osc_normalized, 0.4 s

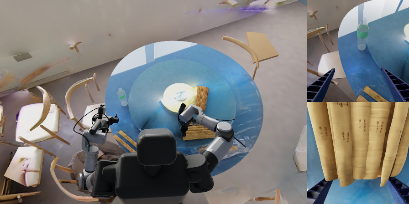R 379 -235 21, 0 0 -100, -100 -4 0, 103. L 440 285 230, 82 -11 -56, -14 -99 0, 103. Camera -129 -11 1348, 50 -2 -86, -5 -100 -1

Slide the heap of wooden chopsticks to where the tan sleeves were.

[0.113, -0.035, 0.362, -0.119, -0.004, 0.164, -1.00, 0.000, 0.000, 0.000, 0.000, 0.000, 0.000, -1.00]
